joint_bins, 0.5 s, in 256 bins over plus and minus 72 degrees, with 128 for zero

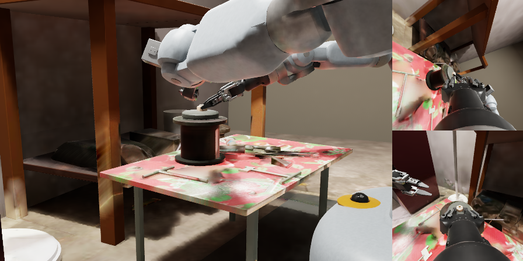R joints -18 54 -37 98 63 -27 14, 606 50 152, 65 60 -48, 67 -74 -1, 26. L joints 43 -26 5 -97 -125 33 10, 545 158 217, 55 -81 -23, -17 -37 91, 44. Camera -54 920 277, 61 -77 -18, -78 -62 0

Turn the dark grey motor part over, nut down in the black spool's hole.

127 122 127 112 121 161 83 0 128 128 128 128 128 128 128 108
